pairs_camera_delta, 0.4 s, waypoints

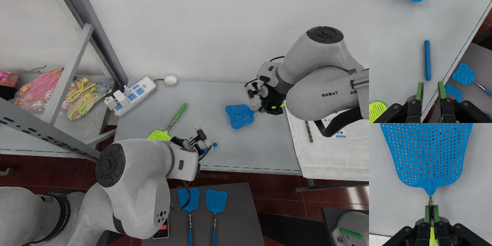R 317 -57 684, 3 41 91, -24 -88 40, 9. L 32 110 578, 45 12 88, 52 77 -37, 27. Camera 654, -3 -42 -91

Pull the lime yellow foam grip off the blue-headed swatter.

R: position x=+4 y=+3 z=-13 rotation rx=+1.5 ry=+24.1 rz=+52.5 grip=-8 | L: position x=+0 y=+0 z=+0 rotation rx=+0.0 ry=+0.0 rz=-0.1 grip=-1
